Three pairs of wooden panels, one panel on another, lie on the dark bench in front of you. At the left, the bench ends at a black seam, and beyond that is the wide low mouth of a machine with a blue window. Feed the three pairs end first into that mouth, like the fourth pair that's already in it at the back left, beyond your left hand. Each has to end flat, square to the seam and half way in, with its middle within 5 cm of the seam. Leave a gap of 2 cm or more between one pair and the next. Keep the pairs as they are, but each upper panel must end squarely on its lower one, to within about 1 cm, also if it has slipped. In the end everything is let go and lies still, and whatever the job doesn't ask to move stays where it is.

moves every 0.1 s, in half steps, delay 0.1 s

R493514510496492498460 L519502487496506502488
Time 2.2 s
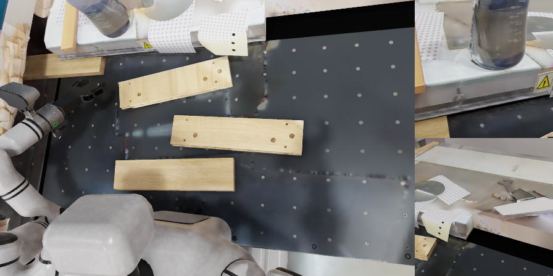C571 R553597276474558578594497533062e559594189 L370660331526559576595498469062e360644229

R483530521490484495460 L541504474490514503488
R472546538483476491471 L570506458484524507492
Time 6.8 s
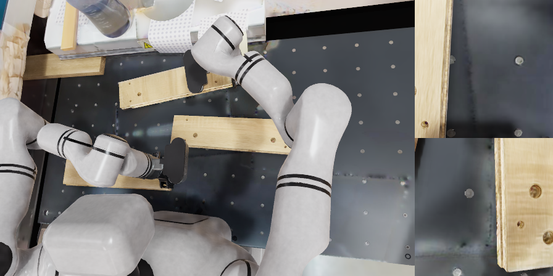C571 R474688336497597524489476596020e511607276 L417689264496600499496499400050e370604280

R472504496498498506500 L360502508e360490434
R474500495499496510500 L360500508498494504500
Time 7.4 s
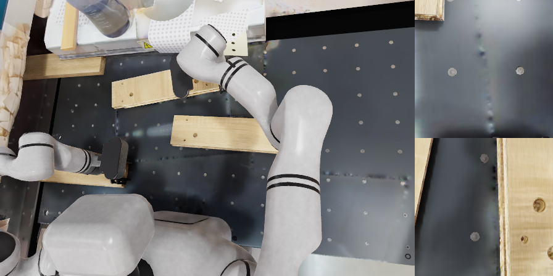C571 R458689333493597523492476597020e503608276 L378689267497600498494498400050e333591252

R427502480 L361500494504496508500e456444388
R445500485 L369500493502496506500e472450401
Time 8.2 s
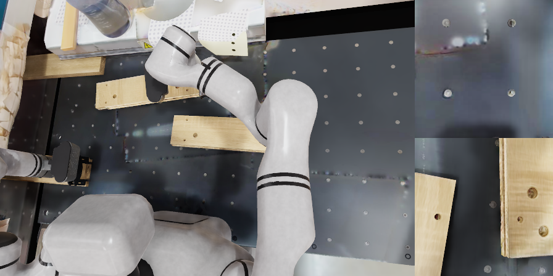C571 R456677325493598521495479598030e506605277 L353682266494600500497500400050e327574232

R623500437488508499519 L596454565506500494489
R621504437490508499500 L619486581506500494489
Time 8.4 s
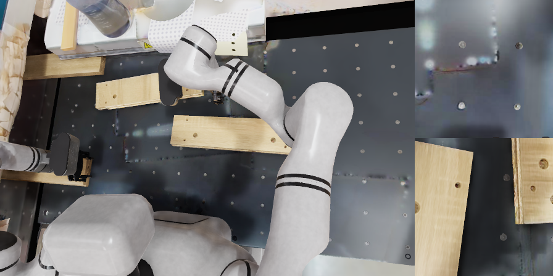C571 R468676318493598517497483598049e516607275 L361676272495600502499502400046e328575239

R619506435490508499500 L637500588505504490493e543582628
R617506435490508501500 L641502590507504490500e563574621
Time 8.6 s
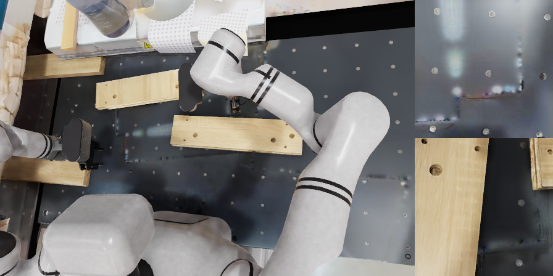C571 R480677312494599514500486599049e527608270 L374676281498600504500504400040e332582251

R619506435490508501500 L641504584505502490500
R620506433490508501500 L641502582505504490500
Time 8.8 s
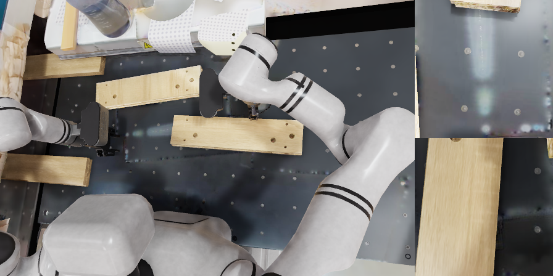C571 R491677305493599511502489599049e536609264 L388677290501600506501506400040e340588262

R620506433490510501500 L639502584505502490500
R620508431488510499500 L637504580506500492500
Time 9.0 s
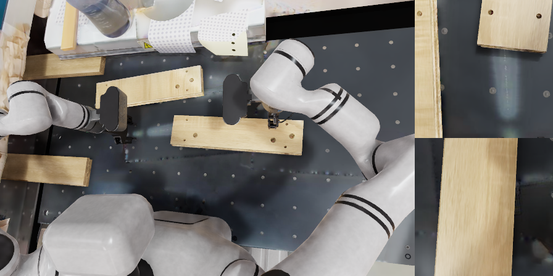C571 R503678299493599508505493600049e545610257 L401677300504600508501508400040e349591271

R609506436490508499500 L637504578506498492500
R597504442492508500500 L639502578504500492500e619528551
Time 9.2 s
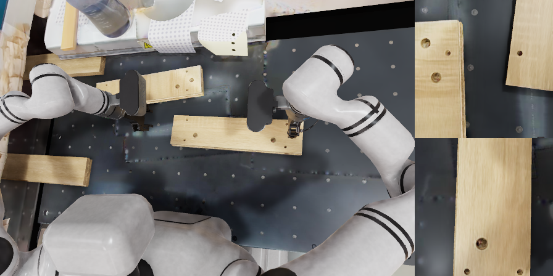C571 R514678292493600504508496600049e551609249 L414677308507599511503510401040e360594278

R574504456492506500500 L637504580504500492500e627524541
R554504467494504500500 L636506574504498492500
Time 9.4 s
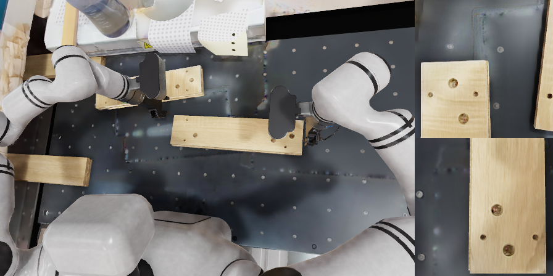C571 R522679288493600502509499600049e555608243 L427677318509599512504512401040e373595283

R527500482 L626504569506498492500
R510500493 L618502563506498494500
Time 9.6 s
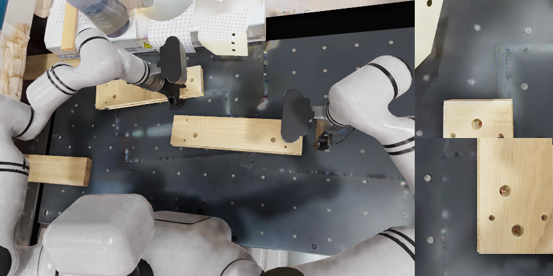C571 R525679286493600501510500599049e557608241 L440677326512598515505514401040e386596285

L591504547504498496500
L570504532
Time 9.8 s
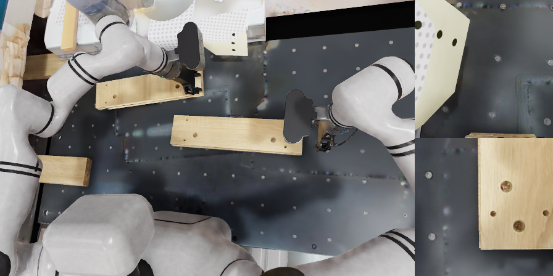C571 R525679286493600501510500599049e557608240 L450677332514598517506516401040e397595284

L537504514
L516502499
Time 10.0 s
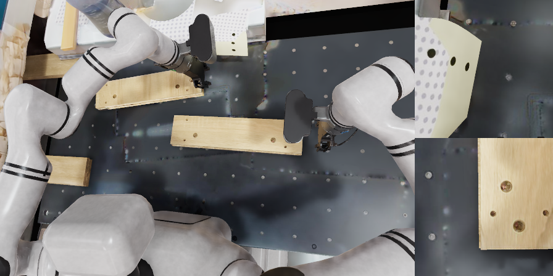C571 R525679286493600501510500599049e557608240 L454678334514598517506516402040e403594283

L504502496
hold
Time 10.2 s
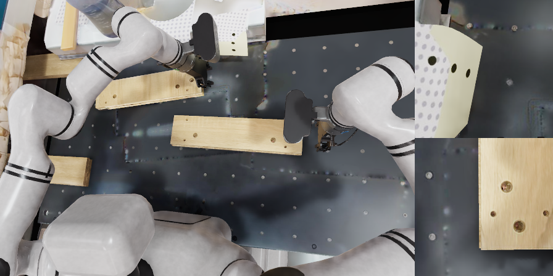C571 R525679286493600501510500599049e557608240 L454678334514598517506516402040e405594283

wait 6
R500520498 L502522500500502496500
R498540498 L502542502
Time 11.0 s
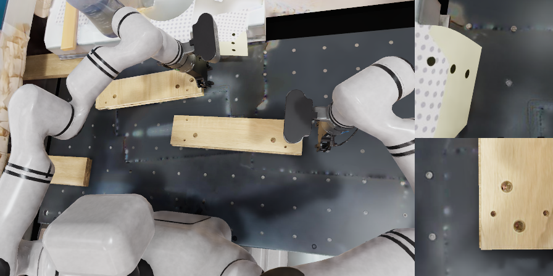C571 R525680286493600501510500599049e557608240 L455679334515597517506516401040e404595283

R492548496 L492550500
R484546499 L484546499500500500500
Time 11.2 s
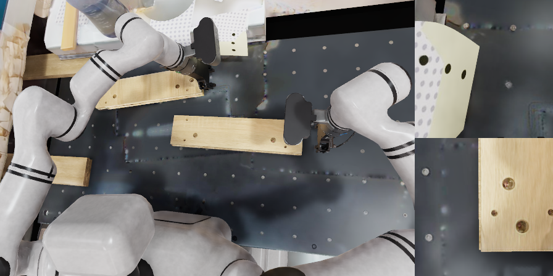C571 R525685286493600501510500599049e556611239 L454684334516597516506515401040e403598283

R476530501 L472530500
R468514504 L466512498
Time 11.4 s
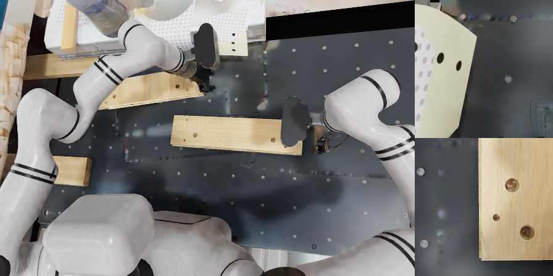C571 R523689285493600500511500599049e555613240 L452688333516597516505515401040e401600283

R462504506 L454502501498500504500
R460500504 L444502499495500510500
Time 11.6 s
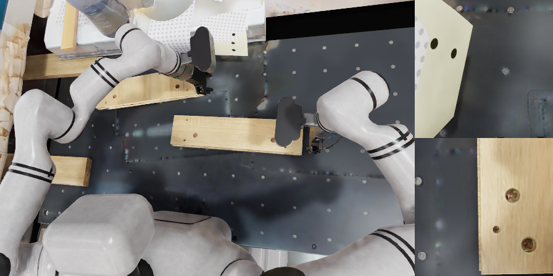C571 R519689286493600501511500599049e553614241 L448688333516598515505515401040e398600283

R442500509 L421502492489500519500
R425500512 L395504490487502527500
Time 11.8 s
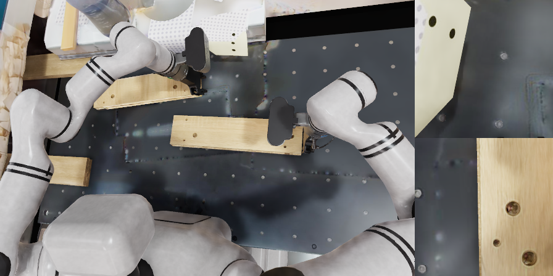C571 R515689286494600500512501599049e551615244 L442688332511599511503511401040e398600284

R397498518502494502500 L377502489487502523500
R385498519500494500500 L373500489487502515500
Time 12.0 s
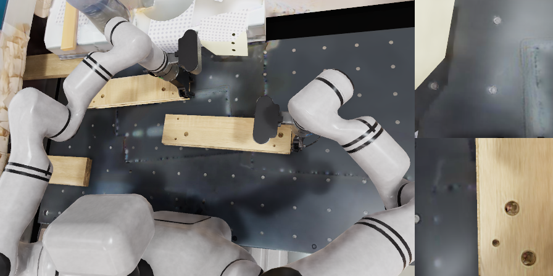C571 R507689288494600500512500599049e546617250 L431689330503600506500506400040e395599284

R373498517500492502500 L363500492489502515500
R377498517502492502500 L363500494493500516500
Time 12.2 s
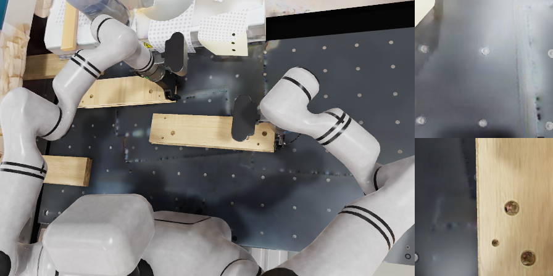C571 R494689290494600500510501599049e539619257 L418689329498600502499501400040e390598284

R377498515502494502500 L368498495497502512500
R377498513500494502500 L364498498500502506500
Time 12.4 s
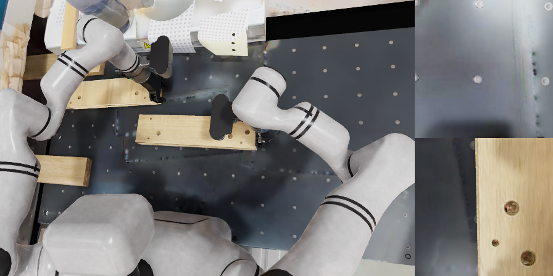C571 R483689292494600501509500600049e530619263 L406689328495600500497500400040e382598284

R376500511500494502500 L358498500e401512478
R376500509 L358500500500500504500e414512473
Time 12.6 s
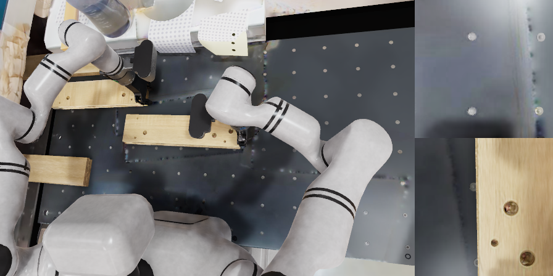C571 R471689293494600500508500600049e521619267 L393689328495600501496500400040e373599282

R382498507 L360502498
R390498506500494502500 L364500500
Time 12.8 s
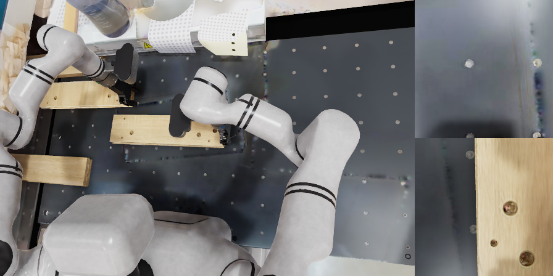C571 R460689294494600500508500600049e511619270 L380689327494600500494499400040e365600280

R414498505 L370498505
R432498502 L376498505502496502500
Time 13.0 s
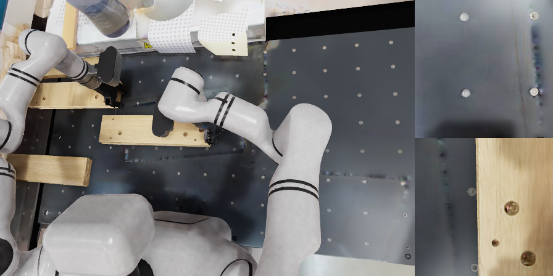C571 R451689295493600500506501600049e504617272 L367689328494600500494499400040e360599278

R470482500 L404498503
R498464498 L424498502
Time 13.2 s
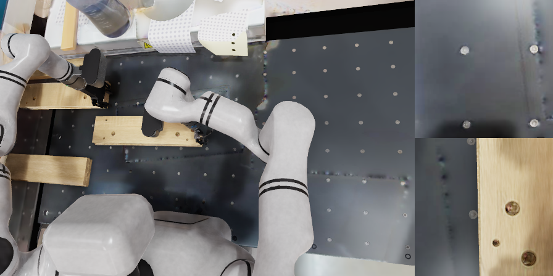C571 R447688295493600500506501600049e500616273 L357689328493600500494500400040e358599276

R536440498 L468480502
R560426499e553464513 L496462502
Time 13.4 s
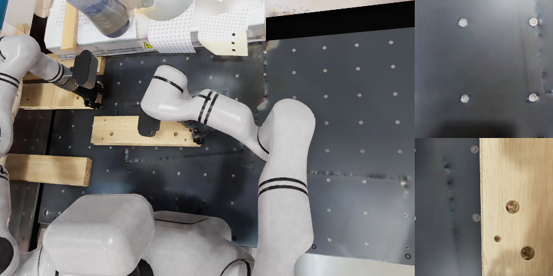C571 R449682294492600500505501600049e503614274 L353688328493600500496500400040e357598276

R598446496502500498512 L532442496
R626470495502500498512 L553430487
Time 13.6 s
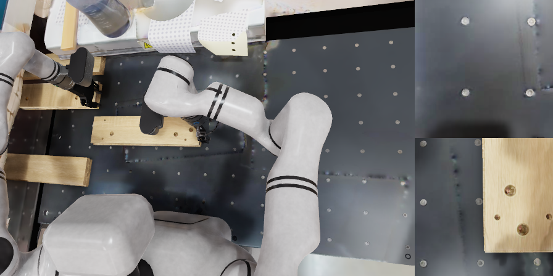C571 R458675294492600500505500600053e511612274 L356683327493600500497500400040e355595276

R640486490500502498508 L585452475500504500510
R640488490 L606478466500504500510
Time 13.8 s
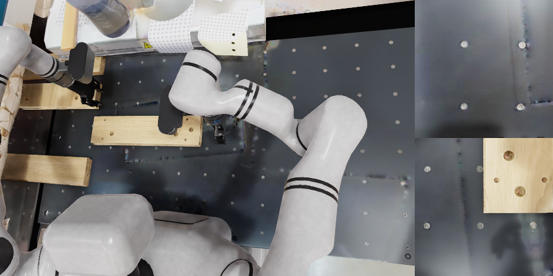C571 R472674293492600500504500600061e522612271 L364677325493600500498500400043e355594275

R642490488e619478445 L622496457500506500507
R642490488e615470435 L626502457500506500500e533530514
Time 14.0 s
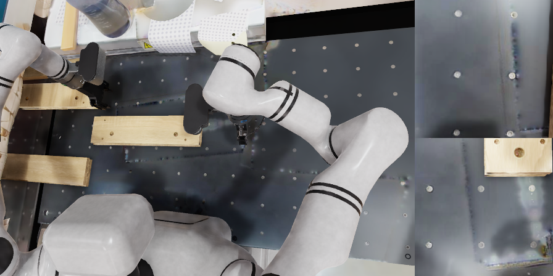C571 R485673291492600500504500600061e533610266 L377676321493600500498500400049e356595276

R642488490 L626504457500506500500e549534521
R642488488 L628506455500506500500
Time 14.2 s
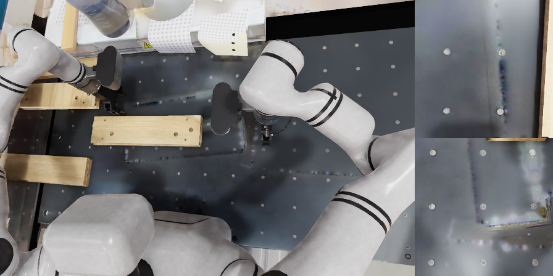C571 R500671290492600500504500600061e544608259 L389677316493600500498500400049e360597278

R641490486 L628506455500506500500
R639490486 L626506457500506500500
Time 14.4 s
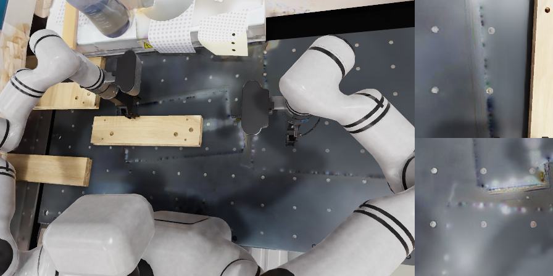C571 R514670289492600501503500600061e551605251 L402677312493600501497500400049e367600280

R629490485 L628504457500506500500
R617492485 L628504457500506502500
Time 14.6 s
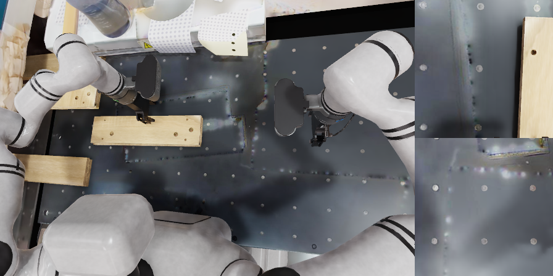C571 R527669288493600500504500600061e557603244 L415678308494600500497500400049e375601282

R590494489 L628504455
R566496492 L628506455
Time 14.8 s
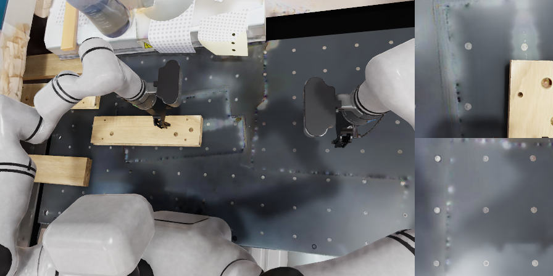C571 R537668287493600500505500600061e559601239 L428678303493600500497500400049e386601284

R530498496 L616506457
R508500498 L606504462
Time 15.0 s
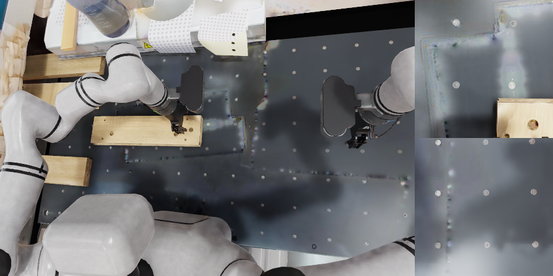C571 R541668286493600500505500600061e560600238 L440678299493600500496500400049e396601283

Re504492496 L581502471e577502484
Re504490496 L563502478e559502483
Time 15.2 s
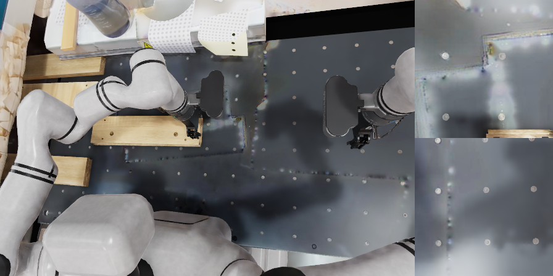C571 R541668286493600500505500600061e560599237 L450678296493600501495500400049e404601282

L529504488
L510502497
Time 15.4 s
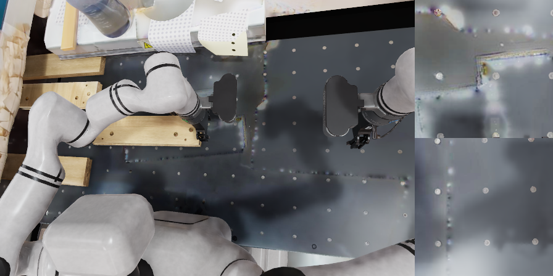C571 R541668287493600500505500600061e560598237 L453679294493600500494500400049e408601281

hold
hold
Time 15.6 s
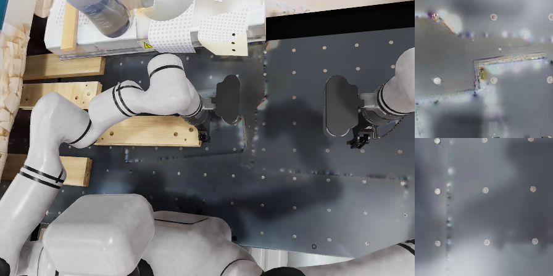C571 R541668286493600500505500600061e560598237 L453679294493600500495500400049e409601280

L502518502
L504538504
L496548500
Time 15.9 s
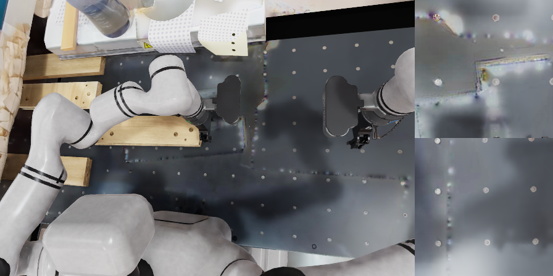C571 R541668286493600500505500600061e560598237 L454682295493600501495500400049e409602280

L490548501
L478530501
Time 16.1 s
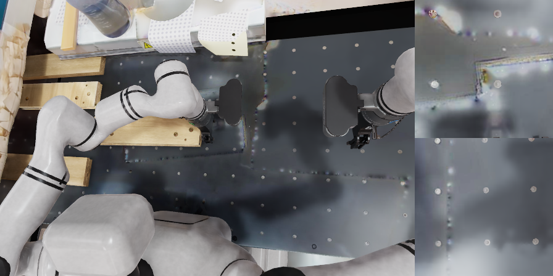C571 R541668286493600500505500600061e560598237 L453687295493600501495500400049e408605280

L472512500
L462502504
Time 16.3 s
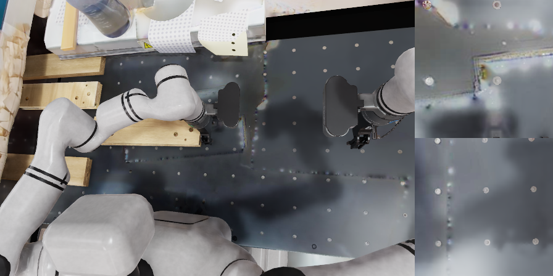C571 R541668286493600500505500600061e560598237 L451689294493600500494500400049e406607280

L456502506
L438500509
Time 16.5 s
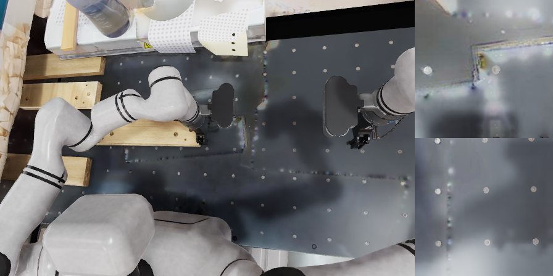C571 R541668286493600500505500600061e560598237 L447689294493600500494500400049e401608281

L422500508e422502510
L392502510
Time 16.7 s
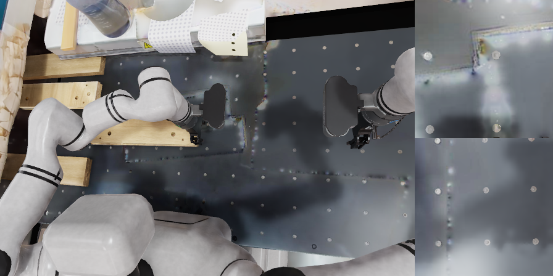C571 R541668286493600500505500600061e560598237 L440689295494600500494500400049e394608281

L381500513
L372500511
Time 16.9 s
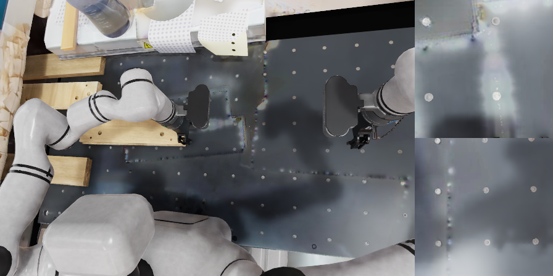C571 R541668286493600500505500600061e560598237 L430689296494600501493500400049e384609281

L370500509
L372500507
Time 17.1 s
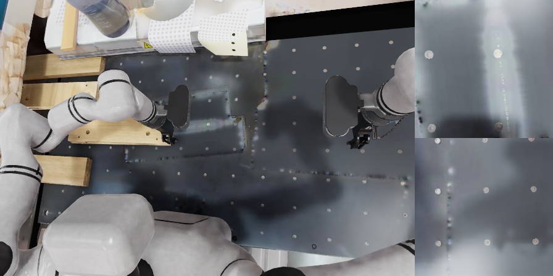C571 R541668286493600500505500600061e560598237 L417689296494600501493500400049e373609279

L372500509
L374500507
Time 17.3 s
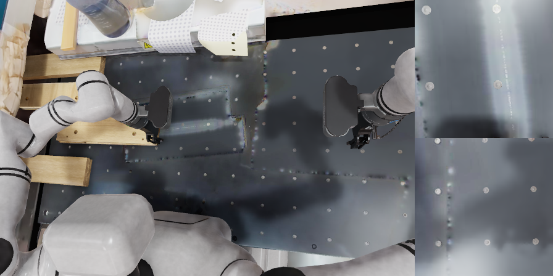C571 R541668286493600500505500600061e560598237 L406689297494600501493500400049e363608276

L372500507500494502500e411496447
L372500505e419496442
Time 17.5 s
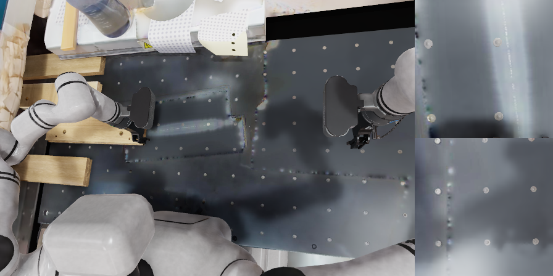C571 R541668286493600500505500600061e560598237 L394689298495600501493500400049e354607271

L370502503500494504500
L372500503
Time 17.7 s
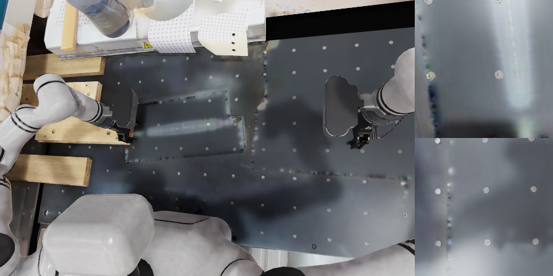C571 R541668286493600500505500600061e560598237 L382689299494600501493500400049e346607265

L372500503
L378500503
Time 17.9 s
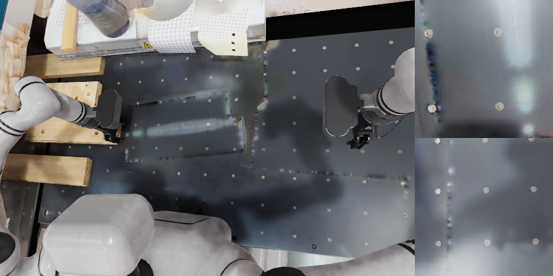C571 R541668286493600500505500600061e560598237 L370689299494600501493500400049e341604260

L386500500
L412498501
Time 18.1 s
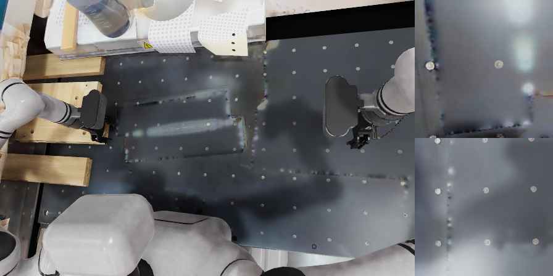C571 R541668286493600500505500600061e560598237 L360689300494600501493500400049e337603255

L430498500
L470484500
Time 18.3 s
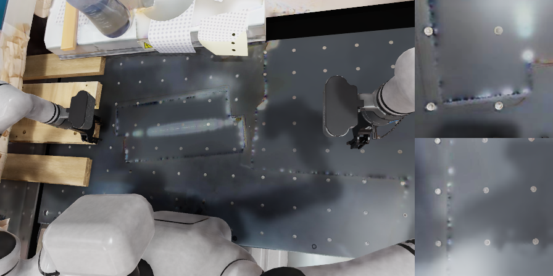C571 R541668286493600500505500600061e560598237 L353689300494600501494500400049e335601253

L496468498
L518440499500502496500
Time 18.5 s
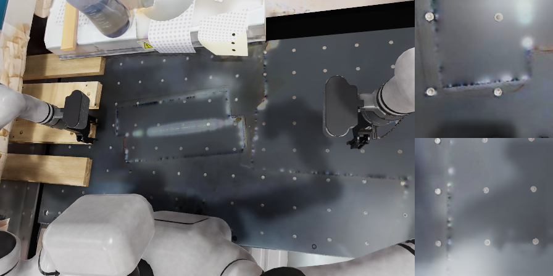C571 R541668286493600500505500600061e560598237 L352686299493600500496500400049e334599253

L526418501499502490500
L540422502499500486512e500476506
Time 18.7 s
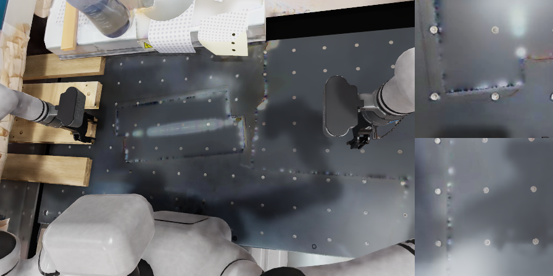C571 R541668286493600500505500600061e560598237 L356678299497600500495500400049e334596253

L556434499499500484512e505486510
L552458495499502488508
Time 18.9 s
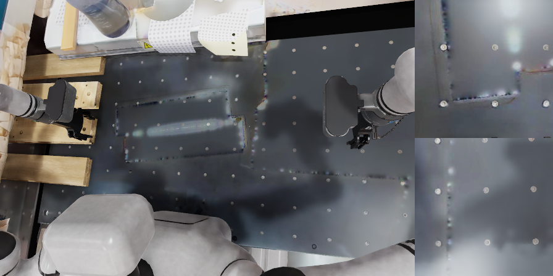C571 R541668286493600500505500600061e560598237 L362671299504600499496500400060e334594254

L536472498502502492500
L516486499
